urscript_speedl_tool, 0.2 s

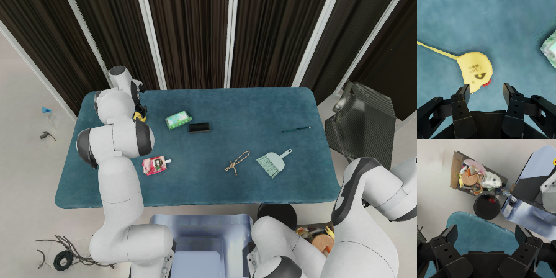R 527 910 241, -3 100 -1, -89 -4 -45, 85. L -390 1119 782, 1 100 1, 94 -1 -33, 51. Camera 1209, -1 87 49, 100 1 0

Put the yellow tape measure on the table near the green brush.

speedl(in_tool([0.000, 0.000, 0.000, 0.00, 0.00, 0.00]), a=5) # right
rq_move(0) # right
speedl(in_tool([0.032, -0.032, 0.019, 0.02, -0.01, -0.22]), a=5) # left
rq_move(1) # left
